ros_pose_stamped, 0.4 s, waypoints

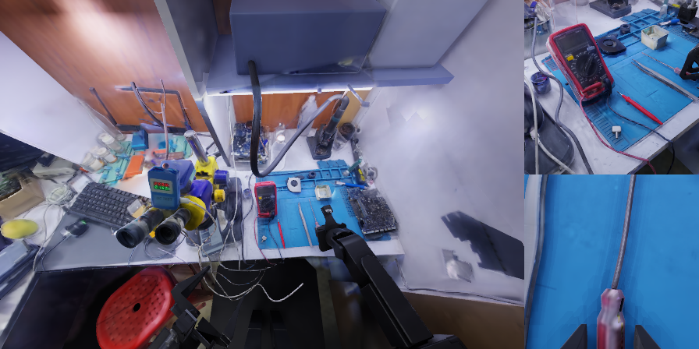R 364 -186 19, 47 16 -87, 31 -95 0, 24. L 192 112 202, 80 -50 -32, -53 -85 0, 100. Base. Camera 219 22 654, 51 2 -86, 3 -100 0
right_pose: {position: {x: 0.3640, y: -0.1861, z: 0.0188}, orientation: {x: -0.954, y: -0.153, z: -0.255, w: 0.043}}
right_gripper: {position: 0.0241}
left_pose: {position: {x: 0.1915, y: 0.1121, z: 0.2017}, orientation: {x: 0.782, y: -0.224, z: 0.559, w: 0.160}}
left_gripper: {position: 0.0995}
base: {forward: 0.0000, left: 0.0000, turn_left: 0.000}

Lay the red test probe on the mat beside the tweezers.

right_pose: {position: {x: 0.3634, y: -0.1849, z: 0.0262}, orientation: {x: -0.956, y: -0.153, z: -0.249, w: 0.042}}
right_gripper: {position: 0.0254}
left_pose: {position: {x: 0.1917, y: 0.1122, z: 0.2016}, orientation: {x: 0.782, y: -0.223, z: 0.559, w: 0.161}}
left_gripper: {position: 0.0994}
